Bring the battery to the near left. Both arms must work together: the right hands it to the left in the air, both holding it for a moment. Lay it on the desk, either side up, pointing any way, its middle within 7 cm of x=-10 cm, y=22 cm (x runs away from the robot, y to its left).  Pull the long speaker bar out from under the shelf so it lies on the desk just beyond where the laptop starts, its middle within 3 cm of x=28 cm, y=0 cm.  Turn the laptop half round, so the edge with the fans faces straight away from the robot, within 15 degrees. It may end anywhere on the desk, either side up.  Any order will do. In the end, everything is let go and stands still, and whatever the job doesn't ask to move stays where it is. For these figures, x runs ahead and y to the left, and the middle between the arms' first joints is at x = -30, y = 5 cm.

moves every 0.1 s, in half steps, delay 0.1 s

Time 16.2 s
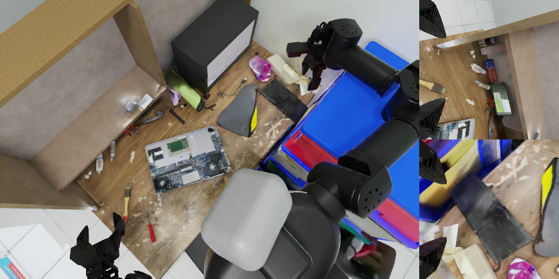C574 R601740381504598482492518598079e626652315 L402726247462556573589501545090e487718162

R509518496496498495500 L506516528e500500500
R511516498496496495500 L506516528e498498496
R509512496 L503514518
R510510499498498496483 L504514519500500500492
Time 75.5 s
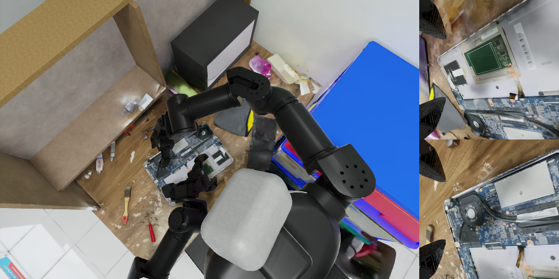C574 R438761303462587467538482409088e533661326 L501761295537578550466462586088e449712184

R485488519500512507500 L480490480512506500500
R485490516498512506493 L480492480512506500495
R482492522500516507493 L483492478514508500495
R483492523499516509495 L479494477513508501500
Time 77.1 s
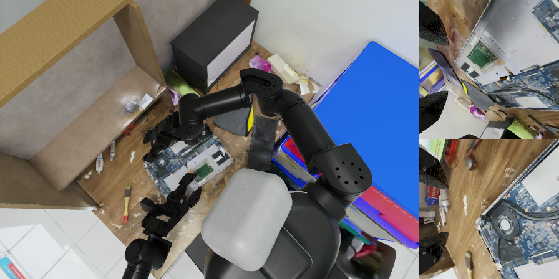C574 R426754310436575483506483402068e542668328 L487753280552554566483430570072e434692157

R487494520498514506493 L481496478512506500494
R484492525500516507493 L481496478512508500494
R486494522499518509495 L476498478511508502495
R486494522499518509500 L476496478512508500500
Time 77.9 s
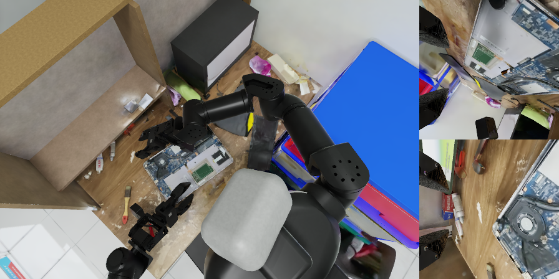C574 R420752313427568495489480403059e545674327 L480750271560541569490418557064e430685154

R488496519498516506500 L472500480511508502500
R488494519497516508500 L474496481512506500500
R488494519498516506493 L476496482512506500495
R487496520498516506493 L475498480512508500495
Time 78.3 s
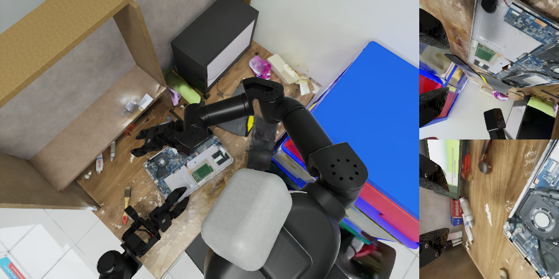C574 R417750315423564502480478405056e545677326 L476749267564534569493413549061e429684154

R485494519500516507495 L473496483513508501500
R489498521500516507500 L475498484513506501500
R489496521500514507500 L477496483512508500500
R494498517501510503500e497500498 L485498490507504500500
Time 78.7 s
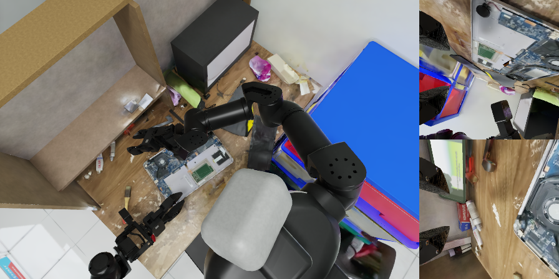C574 R413749317420560508472475407051e545680324 L472748263568527568496409541057e429684155

R493498519501512503493 L481496493509504501495
R489496524501514506493 L482496484512508500495
R491498522500514504495 L475496484512506500500
R489498524500516504500 L476494485513506501500
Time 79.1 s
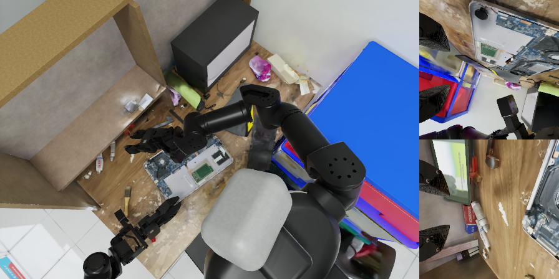C574 R411748318419557513467473410045e544682323 L468747260571522567497406534053e428685157

R487494525500516507500 L477494483513508501500e504512509
R495500518501510503500 L485496493507504500500e505512508
R497500519501510503494 L484496495508502498495
R492496523500514504494 L485496483511506498495
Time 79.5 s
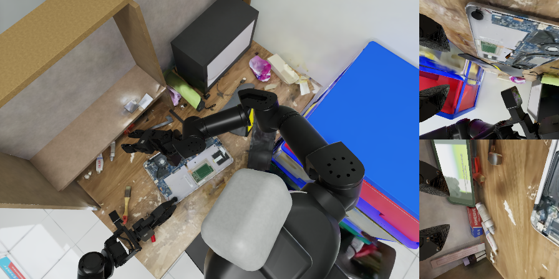C574 R409746319418554519461471413044e543684321 L464746257574517565499404526052e428686158

R492498521500514504495 L477496483512508500500
R492498521501512503500 L478494486512508500500
R492498523501512503500 L481494488512506500500
R493498522502510504500 L486498489509504501500
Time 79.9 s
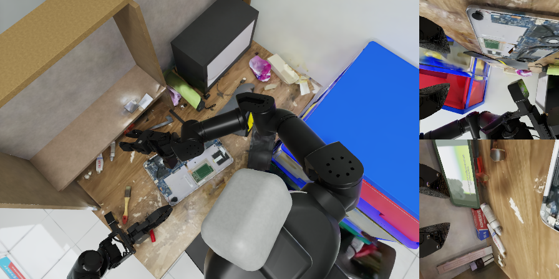C574 R406745321418551524456469416039e542686319 L460745253577511562499402518048e428687160

R500500519502508501500 L489498488507504500500
R503502518502506501500 L489498488507504500500
R501500517502506501500 L489500491506504502500
R501502517 L491500492504504500500
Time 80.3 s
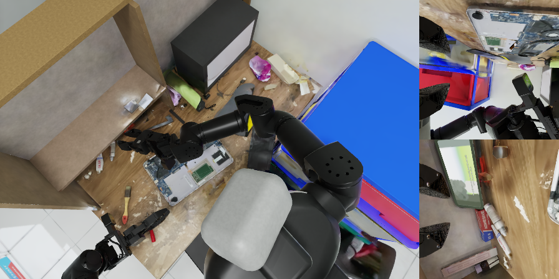C574 R405745322418550527454468417039e541687318 L458744250579507560500401512048e427687161

R499500516500506500500 L490498494506504499500
R500500519 L492498495506504499500
R502502515 L493500496504502500500
R503502518 L494500494504502500500
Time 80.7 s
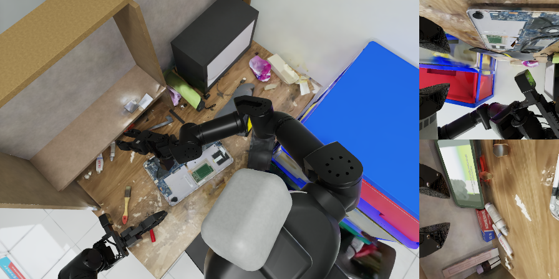C574 R404744322418549528453467418039e540687317 L456744249581504558500400508048e427687163

R503502518502506501500 L494500491504502500500
R501500517 L493500493504502500500
R503502514 L493500493
R504502517 L492500495502502501494
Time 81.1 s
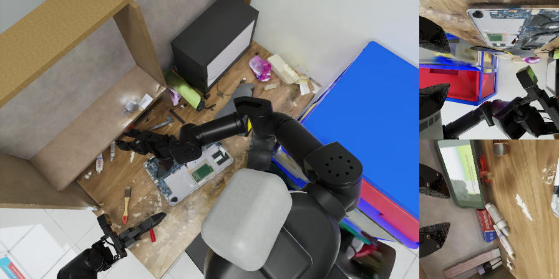C574 R404744322418549529452467419039e540688317 L455743248582502557500400505048e427687163

R504502517 L491500492504504500494
R504502517 L492500495504504500500
R504500512 L494500494504502500500
R502500508 L494500494504502500500
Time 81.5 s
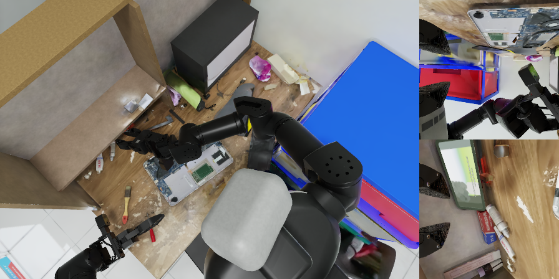C574 R404745323418549530451467419039e540688317 L453743246583501556500400502043e426686164

R501500506 L494502494
hold
hold
hold
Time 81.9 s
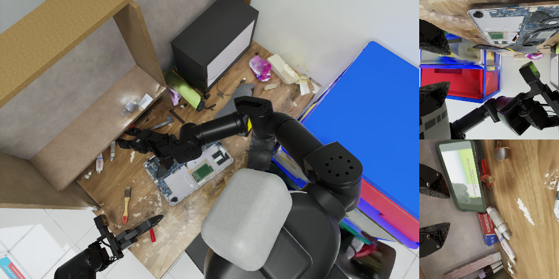C574 R405745324418549530451468419039e540688317 L453743245583500555500400500043e426686164

hold
R499502494497500501500e501504498
R497506479492498505500e504512493
R496512455485496509500e509522486
R494516430476494511500e513534480
R496514410469492516500e518542471
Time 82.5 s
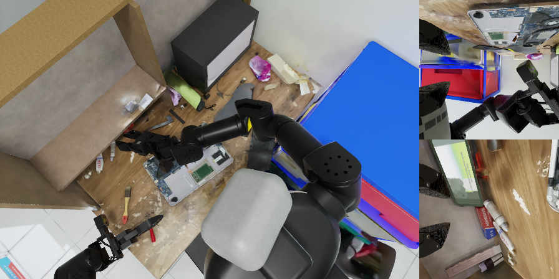C574 R404746319415547526454460421039e541691315 L453743245583500555500400500043e426686164

R496508401463492521500e525550464
R502504395458494525500e531558455
R507494398453498529500e538562448
R516484408449500532500e544564438
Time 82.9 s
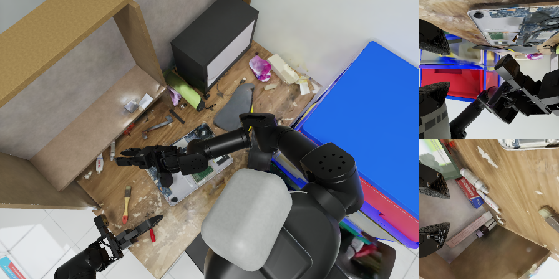C574 R403745300407536510467433434039e547701307 L453743245583500555500400500043e426686164

R524476428449506536500e551564431
R538470455449514539500e558560423
R554474475450520537500e566556414
R571476504452526538500e571550406
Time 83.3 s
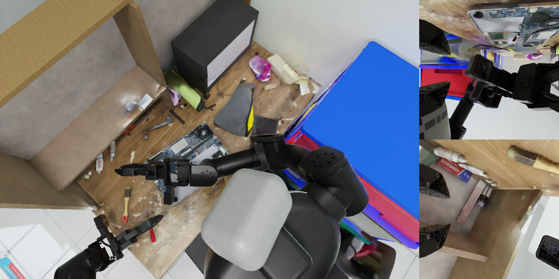C574 R409738288401511508487408463039e557713293 L453743245583500555500400500043e426686164

R592484530457534539500e577540400
R618498556463542536500e582530396
R643512566471546531500e586518391
R669526576477552526500e589504389
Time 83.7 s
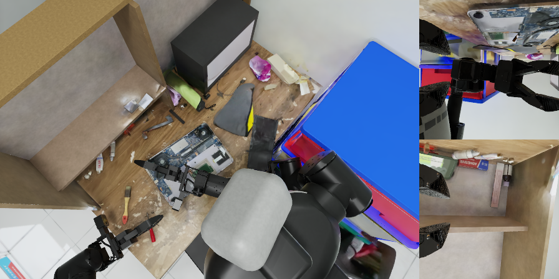C574 R429734296407487533510401489039e573720273 L453743245583500555500400500043e426686164

R697536575483556520500e589492389
R717540564490558512500e588478390
R734540549498558506500e584464393
R743534531504558500500e581452398
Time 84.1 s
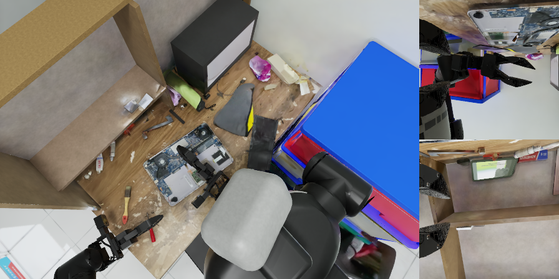C574 R471738312430477568521403490039e591718251 L453743245583500555500400500043e426686164

R748524512510554492500e578442403
R742506492515548484500e574432409
R732490477518544478500e568424418
R713476462522538476500e559420426
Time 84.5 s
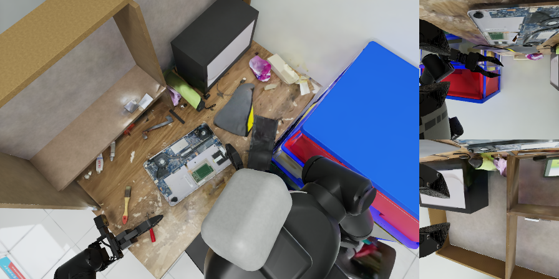C574 R521740313458471586509404472039e606706233 L453743245583500555500400500043e426686164

R693462454523532472500e551418435
R669452450522526469500e545418443
R642446448521520471500e539420454
R617444449520514472500e532426461
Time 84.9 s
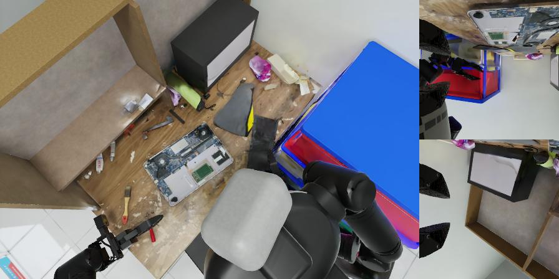C574 R558730304470462587483412456039e616691220 L453743245583500555500400500043e426686164

R594446453517510473500e525432468
R575452460515508476500e518442476
R554460468512504481500e512454481
R537472479509504486500e509466486
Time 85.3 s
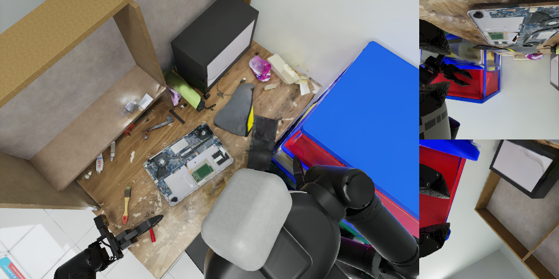C574 R576720295468456584465423447039e621678215 L453743245583500555500400500043e426686164

R520482487505502492500e504480493
R508494495e502492497
R504498498
hold
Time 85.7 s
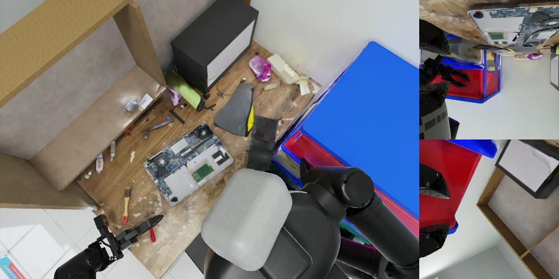C574 R579717292466455583460427444039e622674213 L453743245583500555500400500043e426686164

hold
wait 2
R498526503491502506500e496510502
R490596508470504521500e486538510
R469674504447502540500e473568521
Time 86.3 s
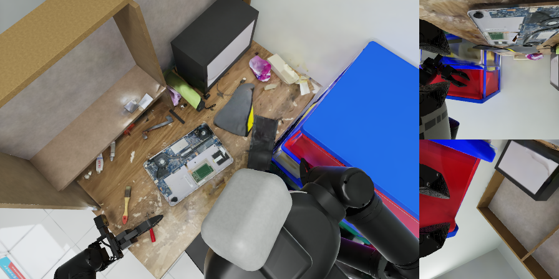C574 R580722293469459586463422449039e621677214 L453743245583500555500400500043e426686164

R442718494436500549500e462588530
R422716484437500548500e456590536
R417678481448498541500e457576534
R439610485467496526500e470548526
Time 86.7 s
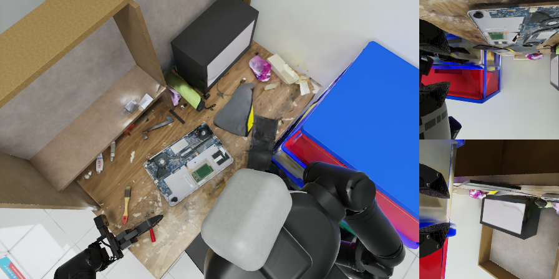C574 R569764291479492597492401490039e615691219 L453743245583500555500400500043e426686164

R473544495487498509500e488520511
R492510497
R497502501
hold
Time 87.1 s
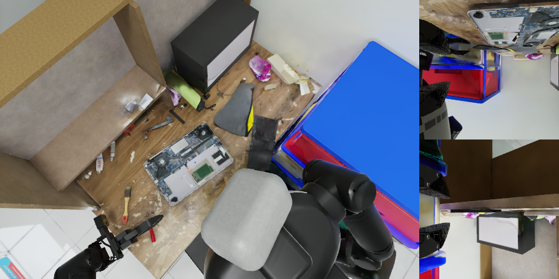C574 R564773290478500598500400500039e612696222 L453743245583500555500400500043e426686164

hold
R497500512500500500495
R495500523500500500495
R494498520
R496498521502500501493e516510531
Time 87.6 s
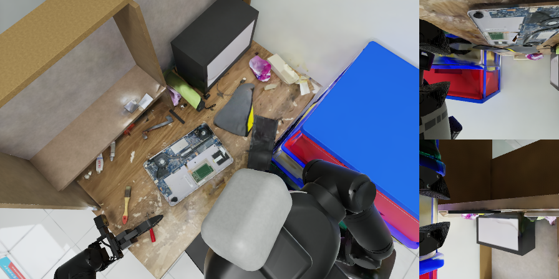C574 R563774292478501598500400501035e612697223 L453743245583500555500400500043e426686164

R496498528500500500494e519512538
R487496532
R489496529
R493498522
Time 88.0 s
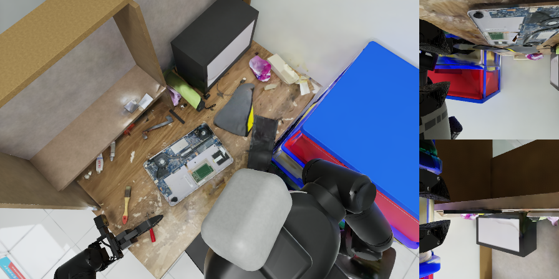C574 R562774297478501598499400501030e614699228 L453743245583500555500400500043e426686164

R495498523502500501494
R496498528502500501494e510510530
R495498535e512510534
R489496521
